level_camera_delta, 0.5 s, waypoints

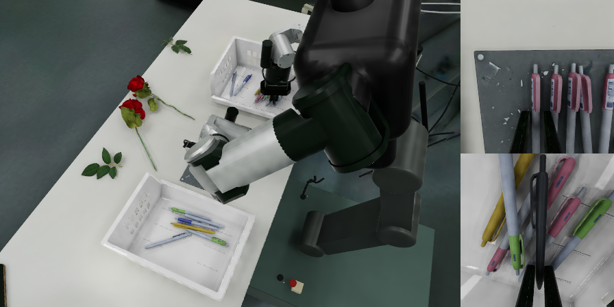R 175 976 906, 0 100 0, 100 0 -4, 10. L -58 987 589, -20 98 8, 38 0 93, 16. Camera 1007, 0 84 55, 100 0 0

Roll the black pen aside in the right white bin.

R499488498499500500490 L502494499500500499499
